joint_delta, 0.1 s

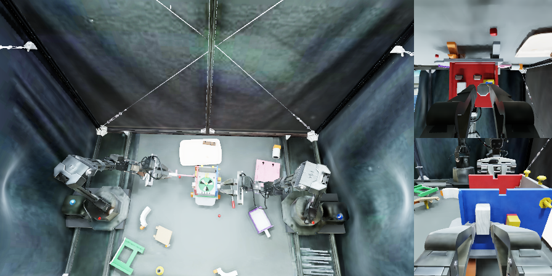R joints -25 15 61 -24 -68 6, 94 -66 103, 4 98 -18, 100 -4 0, 18. L joints 61 2 64 75 -61 -24, 156 176 98, -5 -93 -36, 100 -6 0, 14. Camera -212 12 1254, 44 -1 -90, 2 -100 2

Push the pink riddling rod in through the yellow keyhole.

R500500500500500500482 L501497489497509491486
